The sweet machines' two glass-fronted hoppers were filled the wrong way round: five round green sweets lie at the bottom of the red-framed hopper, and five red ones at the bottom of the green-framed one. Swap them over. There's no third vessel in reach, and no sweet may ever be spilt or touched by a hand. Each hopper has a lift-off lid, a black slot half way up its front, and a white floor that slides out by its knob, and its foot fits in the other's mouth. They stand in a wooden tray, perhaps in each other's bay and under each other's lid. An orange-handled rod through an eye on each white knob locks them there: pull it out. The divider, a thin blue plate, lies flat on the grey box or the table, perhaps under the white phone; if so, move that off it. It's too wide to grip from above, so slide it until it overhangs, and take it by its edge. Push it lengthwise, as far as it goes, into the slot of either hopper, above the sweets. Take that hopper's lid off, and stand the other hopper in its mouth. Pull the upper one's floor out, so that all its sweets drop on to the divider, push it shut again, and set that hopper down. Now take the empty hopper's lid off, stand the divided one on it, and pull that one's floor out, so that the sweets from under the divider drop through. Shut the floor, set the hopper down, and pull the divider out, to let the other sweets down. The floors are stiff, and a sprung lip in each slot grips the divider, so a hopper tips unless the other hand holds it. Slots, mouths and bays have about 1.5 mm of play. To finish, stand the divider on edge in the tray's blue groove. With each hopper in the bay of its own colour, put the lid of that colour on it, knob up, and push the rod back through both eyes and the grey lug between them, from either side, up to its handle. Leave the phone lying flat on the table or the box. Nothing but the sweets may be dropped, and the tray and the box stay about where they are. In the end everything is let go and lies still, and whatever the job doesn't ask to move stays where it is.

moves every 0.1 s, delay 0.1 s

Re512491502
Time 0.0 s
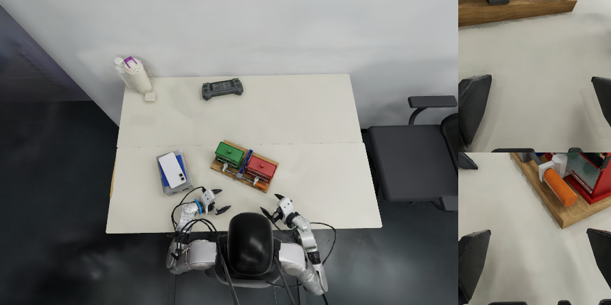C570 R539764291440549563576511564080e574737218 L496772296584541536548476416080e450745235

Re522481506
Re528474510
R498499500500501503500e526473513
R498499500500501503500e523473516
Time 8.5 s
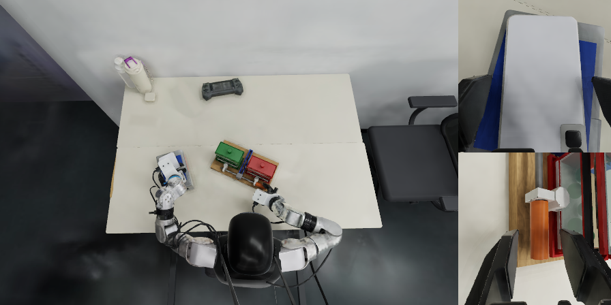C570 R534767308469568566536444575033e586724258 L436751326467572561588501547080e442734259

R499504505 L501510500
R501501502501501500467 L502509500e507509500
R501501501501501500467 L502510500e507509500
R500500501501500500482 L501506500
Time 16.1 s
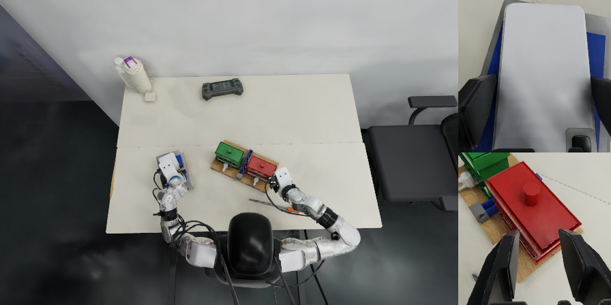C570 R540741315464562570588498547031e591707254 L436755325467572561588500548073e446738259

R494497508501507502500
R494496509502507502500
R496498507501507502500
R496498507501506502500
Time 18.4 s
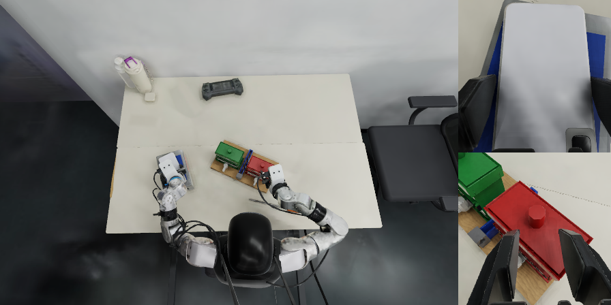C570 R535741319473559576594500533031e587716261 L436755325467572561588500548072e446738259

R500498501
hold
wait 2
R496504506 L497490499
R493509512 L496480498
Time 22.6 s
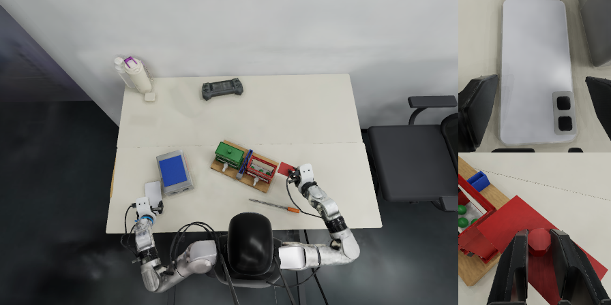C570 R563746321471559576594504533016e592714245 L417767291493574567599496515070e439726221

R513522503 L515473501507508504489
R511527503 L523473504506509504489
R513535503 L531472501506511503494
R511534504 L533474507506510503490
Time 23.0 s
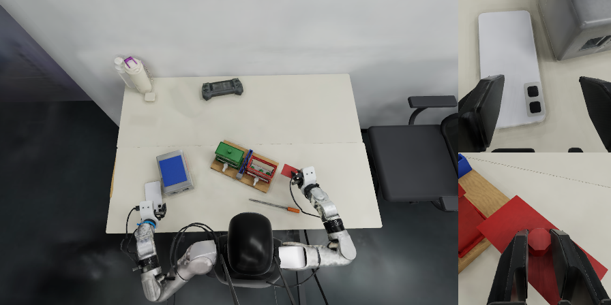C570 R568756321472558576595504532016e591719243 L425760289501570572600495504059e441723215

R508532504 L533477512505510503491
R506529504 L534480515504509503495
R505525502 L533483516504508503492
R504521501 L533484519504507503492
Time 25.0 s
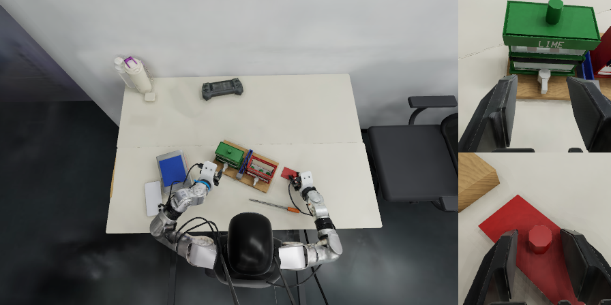C570 R572774322472557578595502532034e586730245 L489742324535560572591496459038e440726263

R501494489 L507496523502499502500
R500491492 L505494520503499501500
R501491494 L503492519503498501500
R501492494 L504490518504498501500
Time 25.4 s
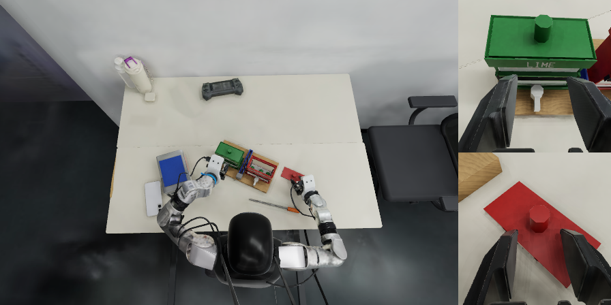C570 R573773318473558577595502532034e588727241 L494743330536561571590497457038e445726271

R500493495 L501490516504498501500
R500494495 L499490515504498501500
R500495495 L500489514504498500500
R500495496 L501489514504498500500
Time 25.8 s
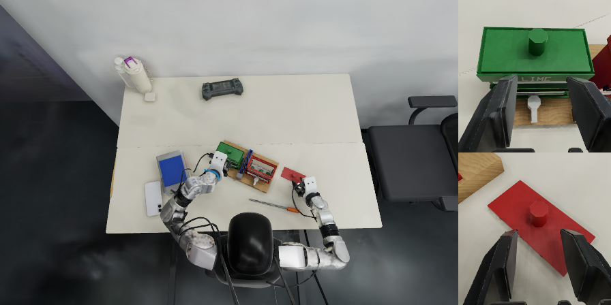C570 R574771316473558577595502532034e589725239 L497743332536562570590498456038e447726274

R501495496 L501489514504498500500
R501495497 L499488513505498500500
R500497498 L497489510505497500500
R499498499 L496489509505497500500
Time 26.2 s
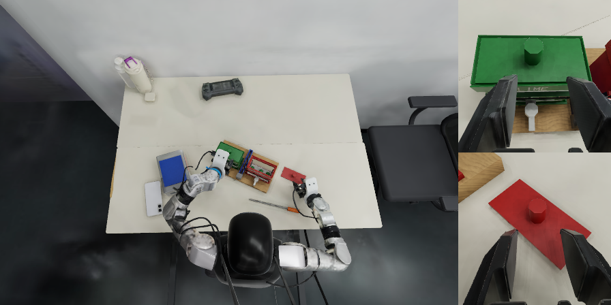C570 R574770315473558577595502532034e589724238 L498743334537562570589498455038e449726276

R499499499 L496488508504497500500
R499499499 L496488508504497500500
R499499499 L496488508504497500500
R499499499 L497488507504498499500
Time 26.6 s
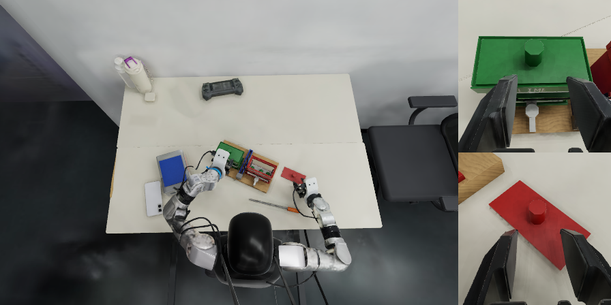C570 R574770315473558577595502532034e590724238 L498743334536562570589498455038e449726276

L497488507504498499500
L497488507504498499500
L495488508505497500500
L495488508505497500500
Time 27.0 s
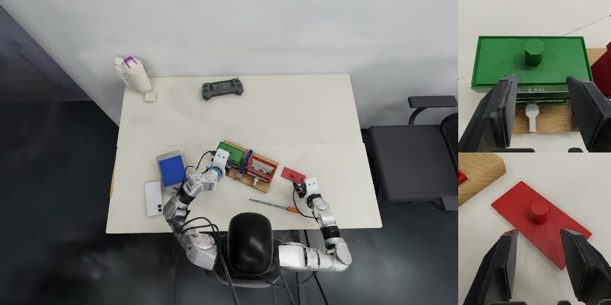C570 R574770315472558577595503532034e590724238 L498743335536562570589498455038e449726276

L495488508505497500500
L496488507504497499500
L496488507504497499500
L497489506504498499500
L497490506504498500500
L497490506504498500500
L497491505503499500500
L498491505503499499500
L497491505503498500500
L497491506503498500500
L497491506503498500500
L498491505503498499500
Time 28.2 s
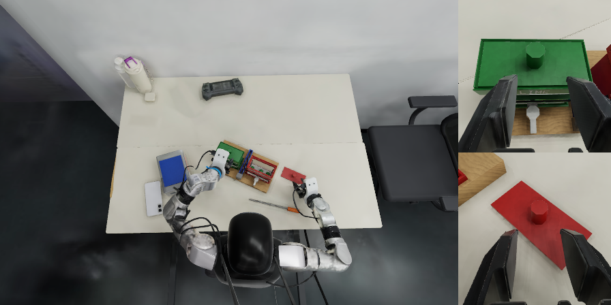C570 R574770315472558577595503532034e590724238 L498742335536561571590499455038e449726276

L498492505503498499500
L498492505503499499500
L497492505503499500500
L497490511504496499500
L496489518505494498500
L499495524505495498500
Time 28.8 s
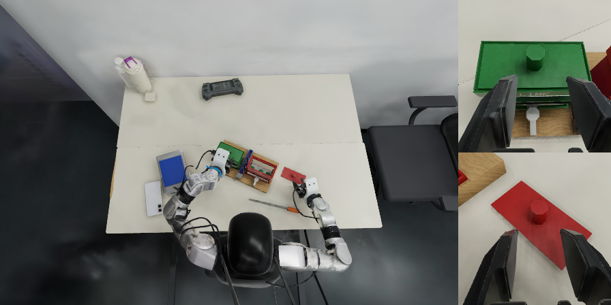C570 R574770315472558577595503532034e590724238 L498742336536560571590498456038e450726276

L502502526504496499500
L503505523503497500500
L501504521503497501500
L499498514504498501500
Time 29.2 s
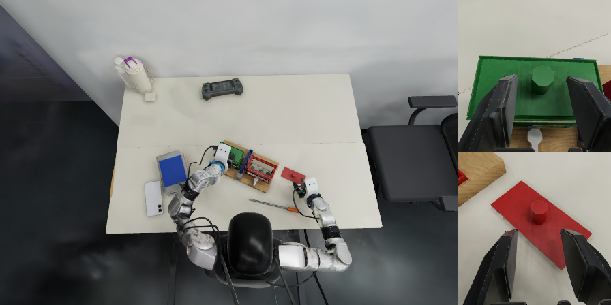C570 R574770315472558577595503532034e590724238 L500745342535559573591497459038e453727279

L498494510504498500500
L498491506504499500462
L497492506503499500462
L498492505503499500478
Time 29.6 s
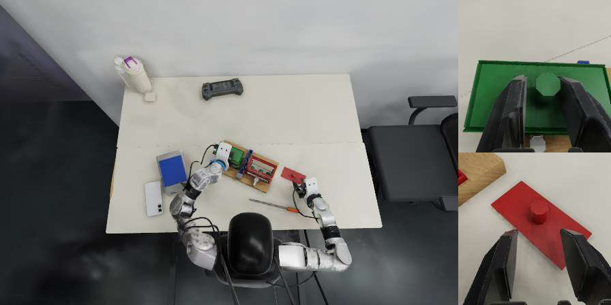C570 R574770315472558577595503532034e590724238 L501746344534559574591498459020e455727279

L498492505502499500485
L497493505502498500485
L497493504502498500485
L493483503503498500490
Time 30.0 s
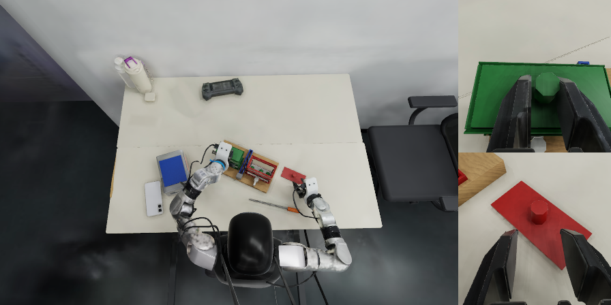C570 R574770315472558577595503532034e590724238 L501746344534559573591498459016e454726279

L489475502502498500490
L478473494503497500490
L469475489503495499490
L468479483503496498490
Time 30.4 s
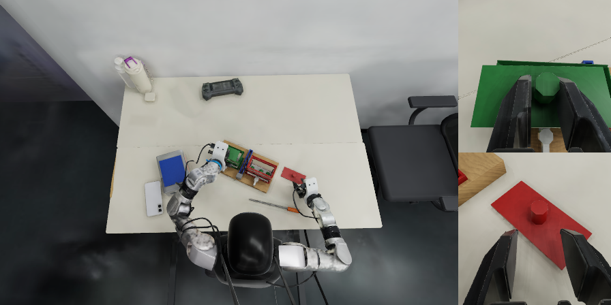C570 R574770315472558577595503532034e590724238 L495742342532560574592499461016e451725278

L472481478503496498490
L474483475504496499490
L476483472504497499490
L485483484505498499490
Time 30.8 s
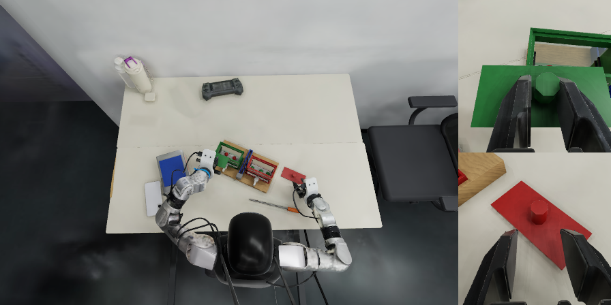C570 R574770315472558577595503532034e590724238 L484740333528561574594498466016e443724269

L486485483505498498490
L483488478504497498490
L478490470503496499490
L487484483506497499490
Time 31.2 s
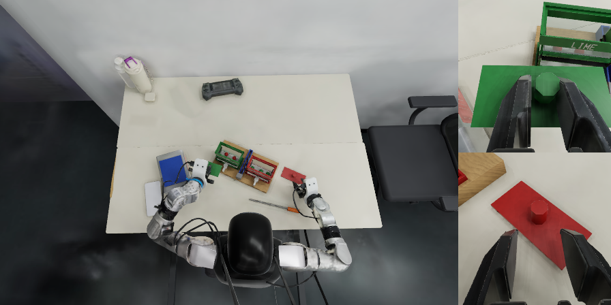C570 R574770315472558577595503532034e590724238 L477741324526562574595498469016e437724259

L487485484507498499490
L484491479505497499490
L478495471504496500490
L485489484506497501490
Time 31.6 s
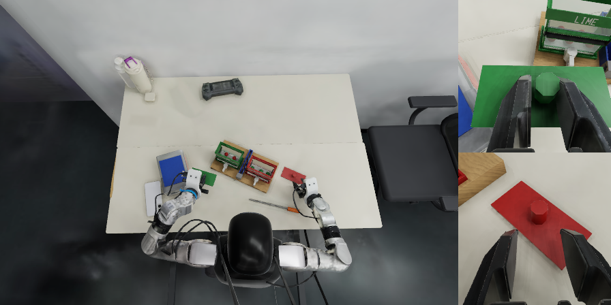C570 R574770315472558577595503532034e590724238 L472741314525561575596496471016e434724248

L485493484506497502490
L483500479505497502490
L478507470503496502490
L483499483504497503490
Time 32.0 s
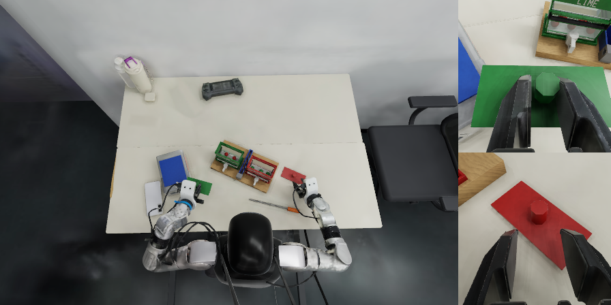C570 R574770315472558577595503532034e590724238 L467742305525559577596494473016e436728236

L483504485503496504490
L484513481502497503490
L480521473501495503490
L484512484502497504490e518497467
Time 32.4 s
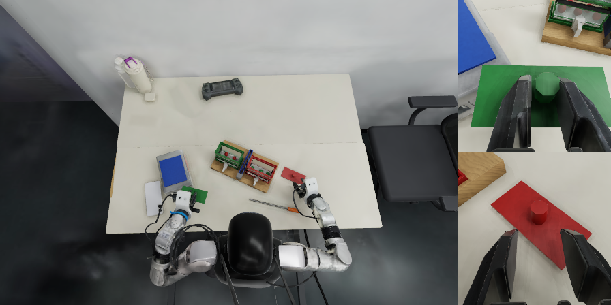C570 R574770315472558577595503532034e590724238 L463746297522558578597494477016e442733224

L485515490502498505490e516493472
L489523491502499503490
L484534486501496503490
L490522491501498503490
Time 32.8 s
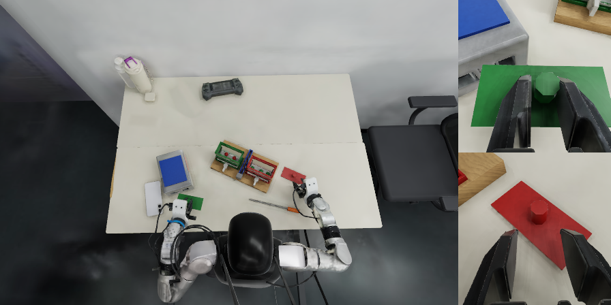C570 R574770315472558577595503532034e590724238 L458754292518558579598495481016e450733213

L493524497501499503490
L495530500e506502498
L494530499500498502490e505501498
L497525499
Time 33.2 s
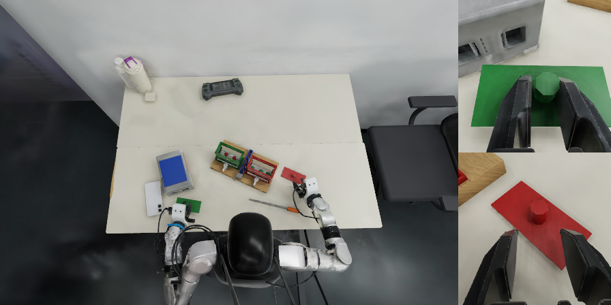C570 R574770315472558577595503532034e590724238 L455764291516558580599496484016e455734209

L498523499
L498522499
L500520499
L500512499
